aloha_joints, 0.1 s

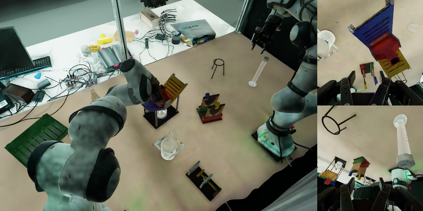R joints -32 19 -6 -93 23 71 7, 435 -720 315, -28 64 -71, -77 -60 -24, 62. L joints -64 -2 15 -123 -26 142 -97, 397 33 333, 5 -50 -87, 92 -31 23, 63. Camera -189 381 1154, 52 -29 -80, -49 -87 0
[-1.109, -0.032, 0.269, -2.138, -0.457, 2.473, -1.700, 0.71, -0.560, 0.330, -0.102, -1.628, 0.402, 1.240, 0.126, 0.70]

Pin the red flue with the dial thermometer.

[-1.116, -0.135, 0.260, -2.284, -0.530, 2.592, -1.744, 0.70, -0.586, 0.430, -0.133, -1.488, 0.342, 1.157, 0.182, 0.71]
